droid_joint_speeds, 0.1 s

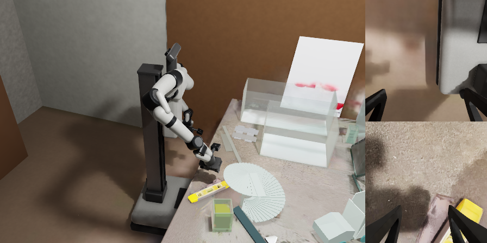R joints -58 97 -86 -110 19 -5 -36, 331 -352 60, 21 35 -91, 95 -27 11, 55. L joints 59 60 6 -117 48 40 14, 74 304 -278, 1 0 -100, 0 -100 0, 89. Torso joints 585. Base. Camera 433 -1647 1249, -17 81 -56, 98 20 0

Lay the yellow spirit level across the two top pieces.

[0.13, 0.11, 0.00, 0.33, 0.50, -0.29, 0.01, 0.37, 0.00, 0.00, 0.00, 0.00, 0.00, 0.00, 0.00, 0.00, 0.000, 0.000, 0.000, 0.00]
